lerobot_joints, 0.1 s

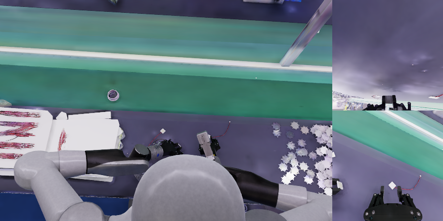R joints 32 56 -83 -125 63 19 -67, 373 -155 57, 80 4 -60, 27 -92 30, 33. L joints -58 42 101 -108 99 -15 -23, 348 -23 29, 35 -61 -71, 74 64 -19, 17. Camera 40 32 1173, 39 0 -92, 3 -100 1
{"right_j1.pos": 31.6, "right_j2.pos": 55.6, "right_j3.pos": -83.5, "right_j4.pos": -125.2, "right_j5.pos": 63.5, "right_j6.pos": 18.8, "right_j7.pos": -66.7, "right_grip.pos": 48, "left_j1.pos": -58.1, "left_j2.pos": 42.2, "left_j3.pos": 101.3, "left_j4.pos": -108.4, "left_j5.pos": 99.0, "left_j6.pos": -15.2, "left_j7.pos": -22.5, "left_grip.pos": 24}

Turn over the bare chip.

{"right_j1.pos": 27.6, "right_j2.pos": 52.1, "right_j3.pos": -81.6, "right_j4.pos": -124.0, "right_j5.pos": 64.7, "right_j6.pos": 12.0, "right_j7.pos": -72.8, "right_grip.pos": 49, "left_j1.pos": -59.0, "left_j2.pos": 41.6, "left_j3.pos": 104.5, "left_j4.pos": -109.8, "left_j5.pos": 106.6, "left_j6.pos": -16.1, "left_j7.pos": -25.5, "left_grip.pos": 16}
